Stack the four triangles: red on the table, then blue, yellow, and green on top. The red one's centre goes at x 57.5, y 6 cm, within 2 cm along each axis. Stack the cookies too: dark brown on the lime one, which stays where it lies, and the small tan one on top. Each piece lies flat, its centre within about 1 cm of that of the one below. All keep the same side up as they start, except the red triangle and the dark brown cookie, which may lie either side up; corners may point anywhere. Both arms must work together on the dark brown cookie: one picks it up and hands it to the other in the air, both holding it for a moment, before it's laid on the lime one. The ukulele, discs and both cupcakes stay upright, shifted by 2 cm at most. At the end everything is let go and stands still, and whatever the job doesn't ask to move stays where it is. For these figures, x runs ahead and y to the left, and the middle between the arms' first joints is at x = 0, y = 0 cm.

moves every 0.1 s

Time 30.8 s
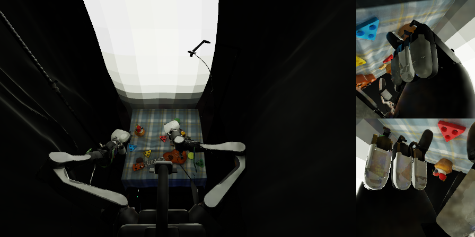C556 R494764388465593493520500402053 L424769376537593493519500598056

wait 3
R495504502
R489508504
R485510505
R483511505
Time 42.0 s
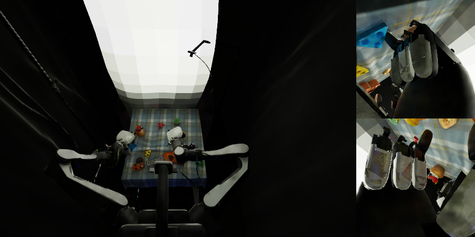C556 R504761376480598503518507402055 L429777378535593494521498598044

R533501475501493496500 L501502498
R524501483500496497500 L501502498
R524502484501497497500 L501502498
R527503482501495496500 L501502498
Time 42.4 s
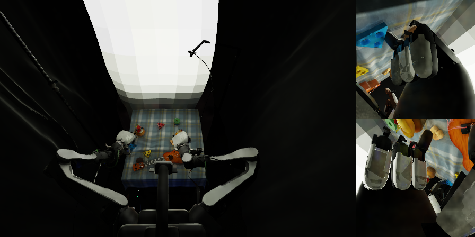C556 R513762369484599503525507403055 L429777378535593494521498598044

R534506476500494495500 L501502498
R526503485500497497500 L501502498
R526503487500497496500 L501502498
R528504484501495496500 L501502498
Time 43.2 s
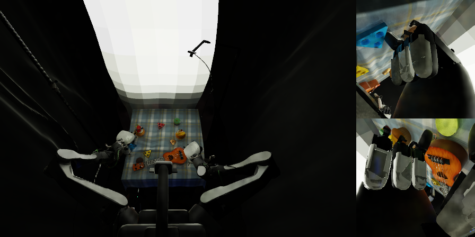C556 R532766356493600502538505408055 L429777378535593494521498598044

R532505482499495494500 L501502498
R528503488500497494500 L501502498
R523499491501497495500 L501502498
R518496493501497497500 L501502498
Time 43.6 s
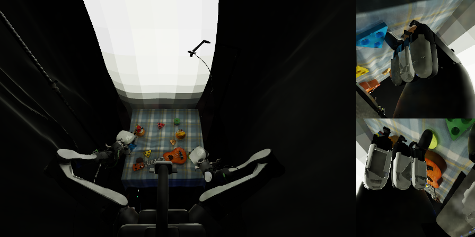C556 R541768350498600500544501410055 L429777378535593494521498598044

R517495494500497497500 L501502498
R514495496500498497500 L501502498
R512495497501499497500 L501502498
R509496497 L501502499
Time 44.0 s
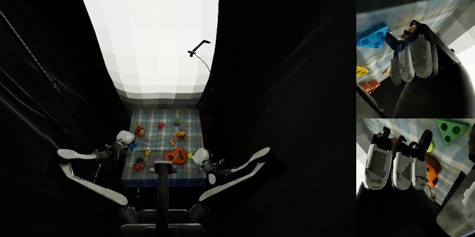C556 R545766349500600500546500411055 L429777378535593494521498598044

R506498498 L500502499
R503501500 L501502498
R500505501500499500500 L501502498
R499507501 L501502498
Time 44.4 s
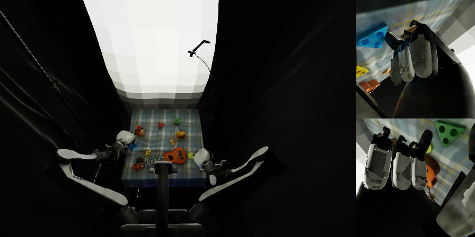C556 R546767348501600501546500411055 L429777378535593494521498598043

R500506500 L501502498
R500503500 L501502498
L501502498
L500502499
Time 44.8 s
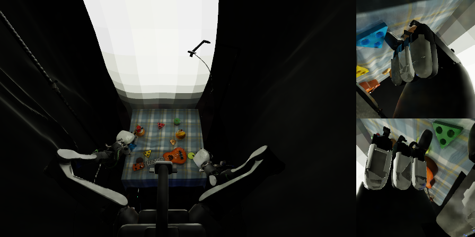C556 R546768348501600500547500412055 L429777378535593494521498598043

L501502499
L501502498
L501502498
L501502498
L501502498
L501502498
L501502498
L501502498
L500502499
L500502499
L501496498
L502491498
L505482498500504499490
L507474499502507497490
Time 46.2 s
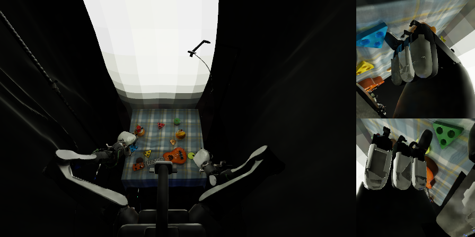C556 R546768348501600500547500412055 L431777375535593489525502597043

L514470507506511496490
L518469515508512495490
L524473522507513494490
L524477527507513495500
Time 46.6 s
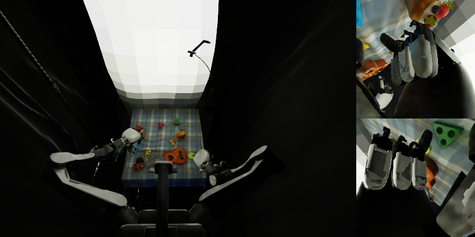C556 R546768348501600500547500412055 L442768377539591485545496589027

L517482526506508496500
L500500500500500500500
L500500500500500500500
L501498500
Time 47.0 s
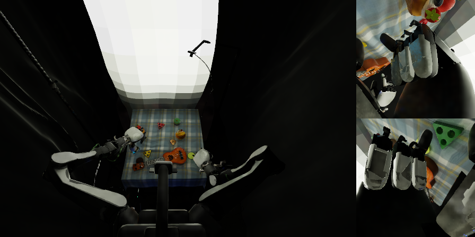C556 R546768348501600500547500412055 L444769378538591481550497586027

L502490509504500498500
L499491508503499498500
L498492506
L497492506
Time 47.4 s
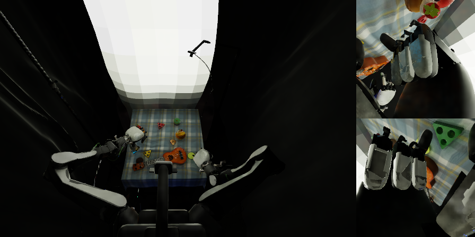C556 R546768348501600500547500412055 L445769378539590482550496586027

L497492506503499499500
L498494505
L499496503
L498497502
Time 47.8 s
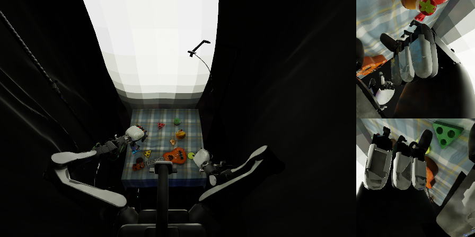C556 R546768348501600500547500412055 L446768379540590483550494586027

L498499501
hold
hold
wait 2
L500490500
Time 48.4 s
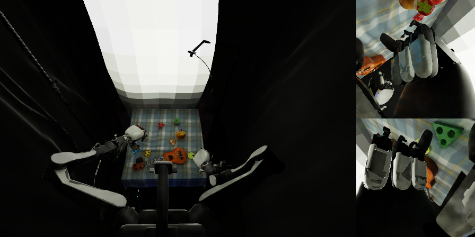C556 R546768348501600500547500412055 L445767380540590484550494586027

L500481500
L492487498500496501510
L485500494500491501510
L479509488499489503527
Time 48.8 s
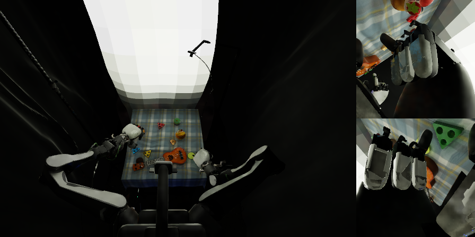C556 R546768348501600500547500412055 L441764380540591488543493590030

L480509486498489503526
L484506487498491502520
L489503491499494501512
L491503493499495502511
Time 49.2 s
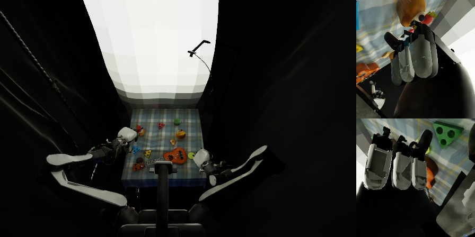C556 R546768348501600500547500412055 L435766377538592492532495595048

L492502493499494502509
L494502493499495501507
L495502494499496501506
L497502496499497501505
